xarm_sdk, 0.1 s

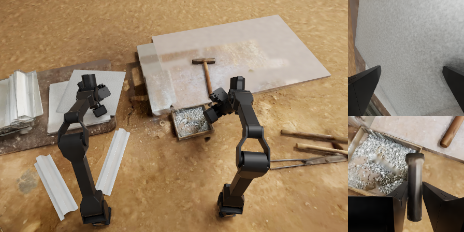R 408 -258 107, 42 26 -87, 52 -86 -1, 15. L 557 351 50, 56 32 -76, -66 -38 -65, 84. Camera -119 -40 925, 53 -2 -85, -6 -100 -1
right.set_servo_cartesian([408.1, -257.9, 106.7, -179.5, -29.9, 31.0])
right.set_gripper_position(148)
left.set_servo_cartesian([556.8, 351.5, 50.2, -139.8, -0.4, -60.2])
left.set_gripper_position(829)

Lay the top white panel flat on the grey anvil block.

right.set_servo_cartesian([408.1, -257.9, 106.6, -179.5, -29.8, 30.9])
right.set_gripper_position(0)
left.set_servo_cartesian([575.0, 330.6, 49.2, -139.5, -0.8, -61.9])
left.set_gripper_position(850)
